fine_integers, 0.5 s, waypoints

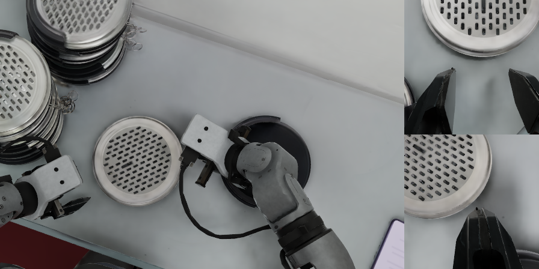R 272 49 44, -2 66 -75, 100 -3 -5, 0. L 140 191 43, 48 -37 -80, -61 -79 0, 49. Camera 147 -23 991, 16 8 -98, 43 -90 0
27229,4914,4395,-18345,-17438,-6364,0,14040,19124,4318,26503,-8978,8869,4914

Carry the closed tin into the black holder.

28339,6689,3154,-16637,-18277,-6798,0,14490,18451,3057,26955,-8970,8046,5028
